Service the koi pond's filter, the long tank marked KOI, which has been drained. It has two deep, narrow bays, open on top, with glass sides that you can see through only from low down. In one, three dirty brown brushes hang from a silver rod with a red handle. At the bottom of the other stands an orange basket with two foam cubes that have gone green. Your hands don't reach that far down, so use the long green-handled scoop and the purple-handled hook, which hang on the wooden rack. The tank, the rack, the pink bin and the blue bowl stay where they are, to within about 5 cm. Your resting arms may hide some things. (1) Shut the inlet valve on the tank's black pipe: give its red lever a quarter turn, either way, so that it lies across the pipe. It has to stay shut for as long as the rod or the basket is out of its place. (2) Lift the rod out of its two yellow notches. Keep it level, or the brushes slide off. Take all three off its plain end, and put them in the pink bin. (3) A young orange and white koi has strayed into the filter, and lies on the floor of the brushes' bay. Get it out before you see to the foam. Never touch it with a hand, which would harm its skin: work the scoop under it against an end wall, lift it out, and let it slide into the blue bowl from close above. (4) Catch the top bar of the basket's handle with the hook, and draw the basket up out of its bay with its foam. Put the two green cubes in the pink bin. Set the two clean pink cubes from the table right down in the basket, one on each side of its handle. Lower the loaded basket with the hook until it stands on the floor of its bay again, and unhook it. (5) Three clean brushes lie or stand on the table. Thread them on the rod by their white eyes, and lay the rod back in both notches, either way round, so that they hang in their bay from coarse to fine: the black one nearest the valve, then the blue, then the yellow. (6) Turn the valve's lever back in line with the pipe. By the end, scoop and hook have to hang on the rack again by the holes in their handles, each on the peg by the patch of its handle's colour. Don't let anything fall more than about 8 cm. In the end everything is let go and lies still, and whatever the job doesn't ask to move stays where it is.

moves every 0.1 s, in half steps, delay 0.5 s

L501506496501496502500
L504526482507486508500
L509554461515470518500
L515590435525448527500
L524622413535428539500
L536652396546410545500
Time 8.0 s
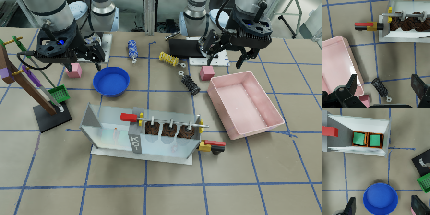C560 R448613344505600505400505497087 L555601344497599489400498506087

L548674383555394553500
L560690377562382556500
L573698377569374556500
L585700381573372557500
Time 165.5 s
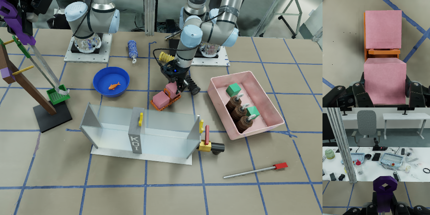C560 R438559320505555416400500493023 L528683379490599491436500577056

L498518501498500501517
L498510501500500500517
L498506501500500500517
L498502501500500500513
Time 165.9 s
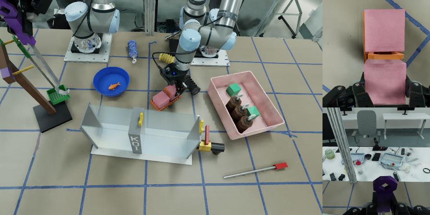C560 R438559320505555416400500493023 L528687379490599491436500577056

hold
hold
hold
hold
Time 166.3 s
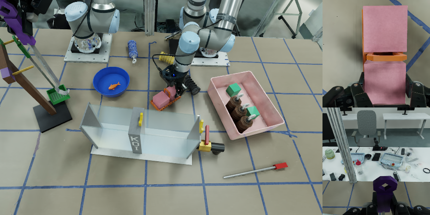C560 R438559320505555416400500493023 L528689379490599491436500577074

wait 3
L503482501
L506462504
L514418510
L519378512
L519358512
L517346511
L512366509
L508388506
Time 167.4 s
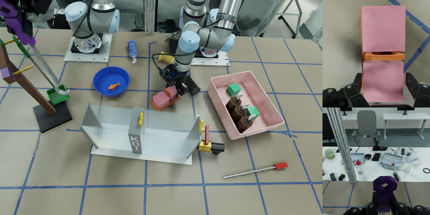C560 R438559320505555416400500493023 L528687380490599491436500577073

L505424502
L503452501
L502474499
L502486499
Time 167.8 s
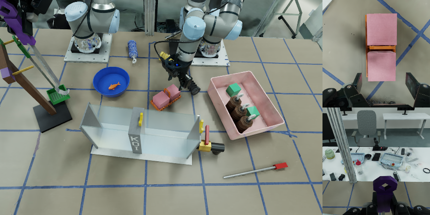C560 R438559320505555416400500493023 L530670381490599491436500577073

L502492499
L502494499
L502496499
L501496497
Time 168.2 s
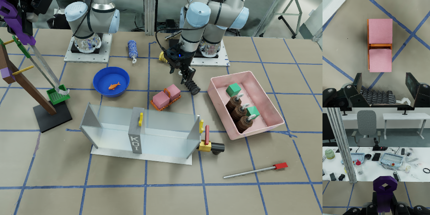C560 R438559320505555416400500493023 L530662382490599491436500577073

hold
hold
hold
L502498495
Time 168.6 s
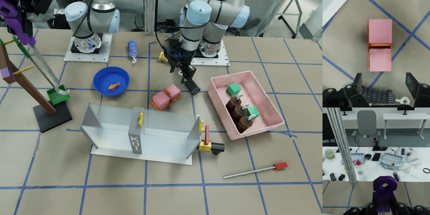C560 R438559320505555416400500493023 L530661382490599491436501577073

L504496482503504501500
L508494463505506502500
L517492439510510503500
L526492412513514506500
L538492385514520510500
L552492359516522516500
L568494338517526519500
L589498318518528526500
L611504304515530531500
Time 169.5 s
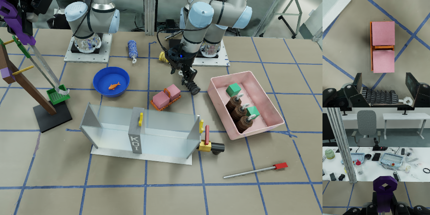C560 R438559320505555416400500493023 L531660377488599493438498579073

L637510293513530536500
L663518288508528542500
L634518338505522532500
L653524340502520535500
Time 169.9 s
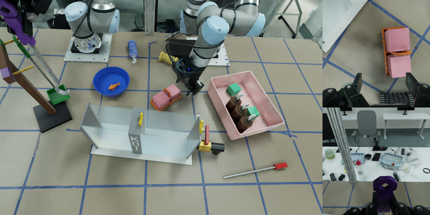C560 R438559320505555416400500493023 L538659359482598502447489584073

L674532343497518539500
L707542336493518545500
L671536372492514537500
L694542376486512539500
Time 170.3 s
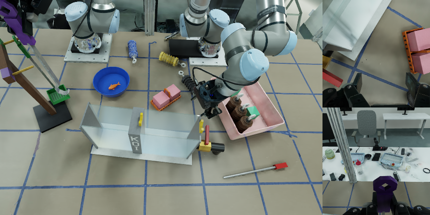C560 R438559320505555416400500493023 L554660335468594510460477589073

L712550385482510540500
L740560388477508542500
L695550416480506534500
L707556427476504534500
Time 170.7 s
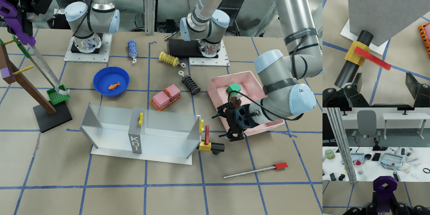C560 R438559320505555416400500493023 L574664316454588512471473592073

L714560439471502533500
L729564447468500535500
L735568457465498533500
L727568471466496529500
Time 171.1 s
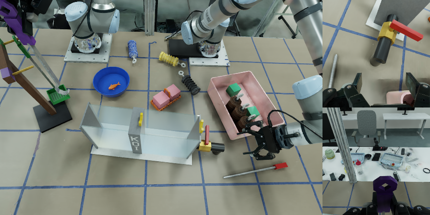C560 R438559320505555416400500493023 L599669302441580508479476595073

L708564484466494525500
L680558494471494521500
L644548500476494515500
L605536503481496511500
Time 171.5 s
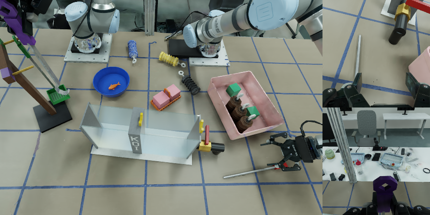C560 R438559320505555416400500493023 L624676295430572499483484597073

L567526504487498507500
L539516503493498505500
L520510502
L509506501
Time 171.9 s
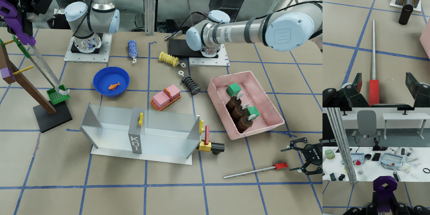C560 R438559320505555416400500493023 L648683293424564489482495598073

L504504501
hold
hold
hold
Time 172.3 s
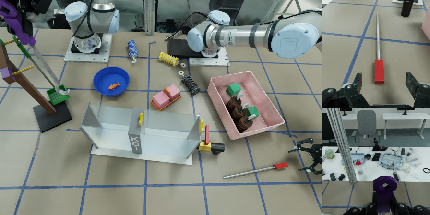C560 R438559320505555416400500493023 L656686293422561485481500598073

hold
R500484500
R500468500
R500434500
R500404500
R500388500
R500382500
R500398500
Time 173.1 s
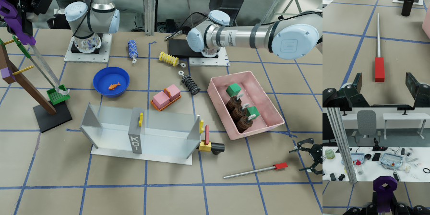C560 R438558320505555416400500493023 L657686293422560484480500598073

R500416500
R500444500
R500466500
R500482500
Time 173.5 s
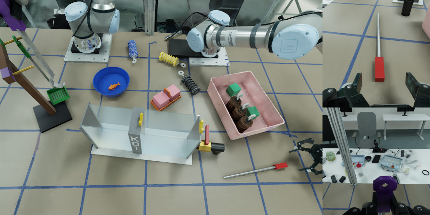C560 R438547320505555416400499493023 L657686293422560484480500598073

R500490500
R500496500
hold
hold
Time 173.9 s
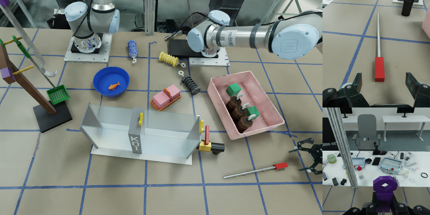C560 R438537320505555416400499493023 L657686293422560484480500598073

hold
R500504500
R500504500
R500504500
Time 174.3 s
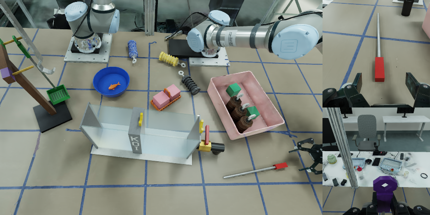C560 R438536320505555416400499493023 L657686293422560484480500598073

hold
hold
hold
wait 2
R512510498500498500490
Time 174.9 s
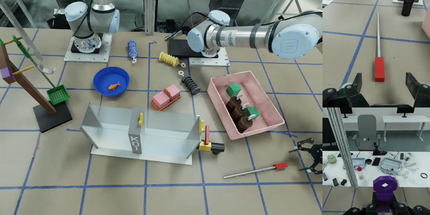C560 R438536320505555417400500493023 L657686293422560484480500598073

R547538494500490500490
R600584494500480500490
R662640502502468499490
R720692522502458499490
R687664525502464499490
R720696558502458499490
R662646551503468501490
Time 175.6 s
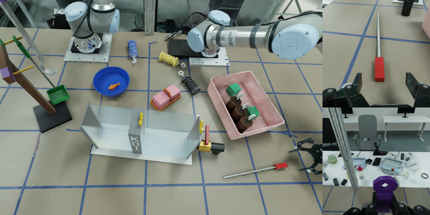C560 R441539320507555416400500491023 L657686293422560484480500598073

R696682588503462501490
R649640573503470501490
R680674615503462501490
R635634594502470499490
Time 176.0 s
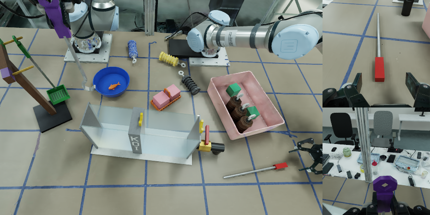C560 R464558321520555419403500476023 L657686293422560484480500598073

R659664637502464499490
R617626609502472499490
R630646645503466501490
R626652665503464501490
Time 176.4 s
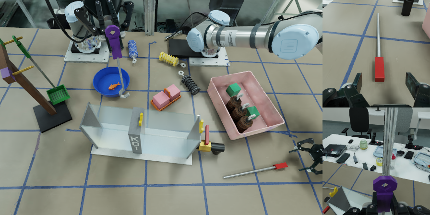C560 R485578330531556423407500462023 L657686293422560484480500598073

R599622637501472502490
R586614635501474502490
R561586608500480500490
R540560577500486500490
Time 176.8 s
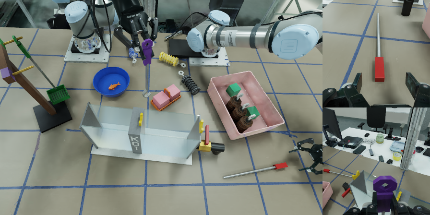C560 R502595344542556428413500450023 L657686293422560484480500598073

R524538549500492500490
R514522527
R507512513
R504506505
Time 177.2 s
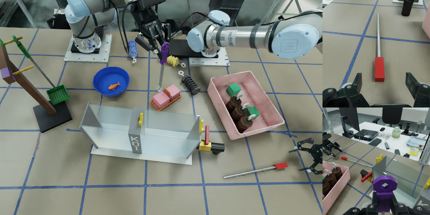C560 R514610361550556434420500440023 L657686293422560484480500598073

R501504502
hold
hold
R500514500
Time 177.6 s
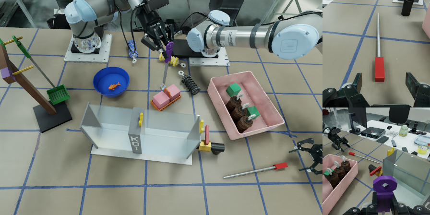C560 R517614367552556436422500437023 L657686293422560484480500598073

R500526500
R500528500
R500534500
R500540500499500498490
R500538500
R500542500
R500544500
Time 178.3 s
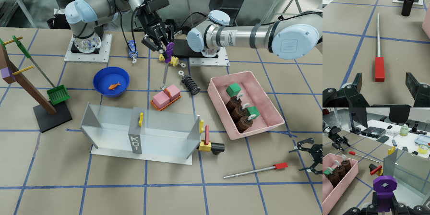C560 R517616367552556436423500437023 L657686293422560484480500598073

R500540500
R506536504
R512530509
R518522515
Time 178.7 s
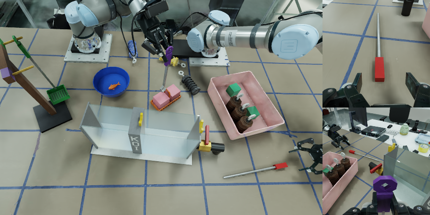C560 R517620367553556436423500437023 L657686293422560484480500598073

R524514519
R526510520
R529506522
R522494515
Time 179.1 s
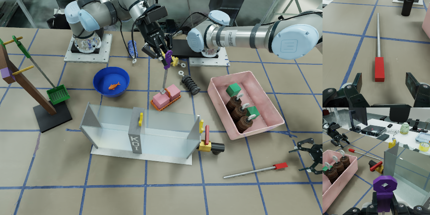C560 R517624368553556436423501437023 L657686293422560484480500598073

R517484511
R508476506
R505472502
R503462501
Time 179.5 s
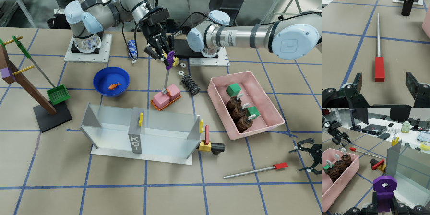C560 R520626370553556436423501437023 L657686293422560484480500598073

R503458501
R502440499
R500424500
R500422500
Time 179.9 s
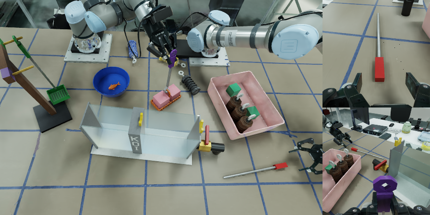C560 R521625371553556436423501437023 L657686293422560484480500598073

R500428500
R500446500
R500466500
R500480500
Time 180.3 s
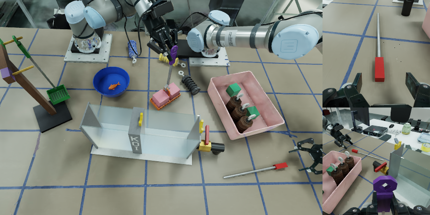C560 R522619371553556436423501437023 L657686293422560484480500598073

R500488500
R502494499
R502496499
hold
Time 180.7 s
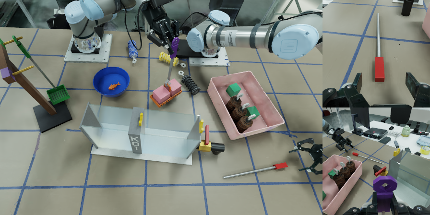C560 R521611371553556436423501437023 L657686293422560484480500598073

hold
hold
R492486488499502498490
R467456461499512498490
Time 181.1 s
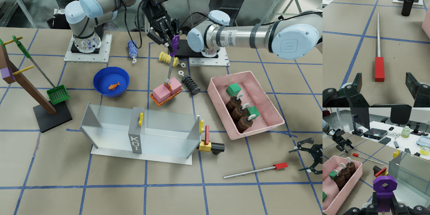C560 R522610371553556436423501437023 L657686293422560484480500598073

R426408422499526498490
R375354387500542500490
R322304368500558500490
R346334393500548500490
R314310405500554500490
R360360439500540500490
R331340449500546500490
R317330467500548500490
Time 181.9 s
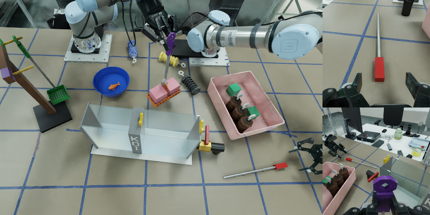C560 R512598361545555430416501446023 L657686293422560484480500598073

R350362479500540500490
R353368492500538500490
R382396501500530500490
R417428504498520501490
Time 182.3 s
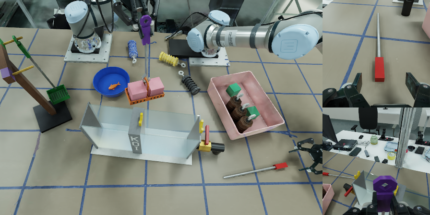C560 R492578350530556422407501465023 L657686293422560484480500598073

R446454504498514501490
R469476502500508500490
R484488502
R492494501
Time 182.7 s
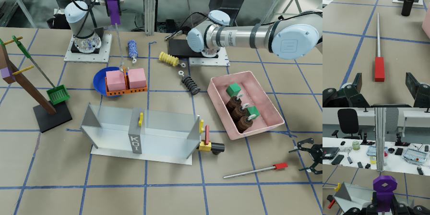C560 R474561348516556419402501481023 L657686293422560484480500598073

R496496499
hold
hold
hold
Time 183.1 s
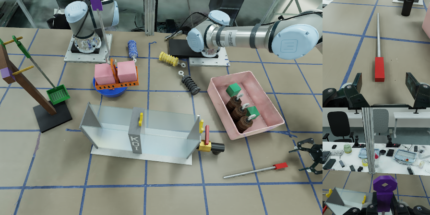C560 R468555348512555418401501486023 L657686293422560484480500598073

R497498480500504500490
R492494431500514500490
R487492367500526500490
R482494309500538500490
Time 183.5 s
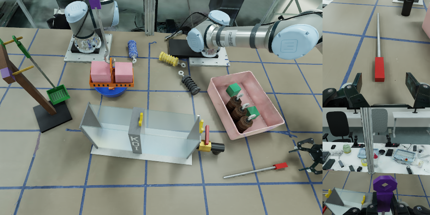C560 R467555348511556418401501487023 L657686293422560484480500598073

R479502285498542501490
R481508307498538501490
R485510361498528501490
R491508414499518498490
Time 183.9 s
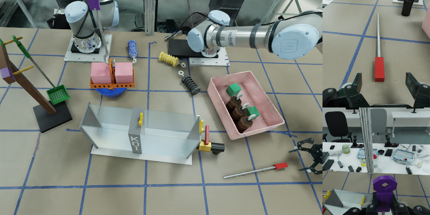C560 R467555344509556417401501490023 L657686293422560484480500598073

R495504455499510498490
R496502478
R499502490
R498502494
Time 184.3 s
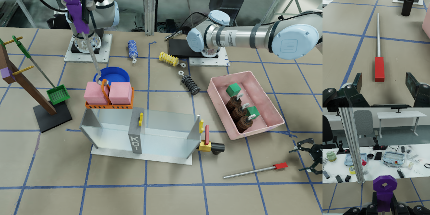C560 R464555319494555417400501507023 L657686293422560484480500598073

R499500498
hold
hold
hold
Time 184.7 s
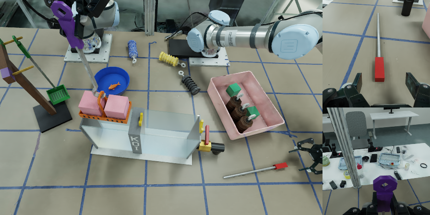C560 R464555315492555417401501510023 L657686293422560484480500598073

hold
hold
hold
hold
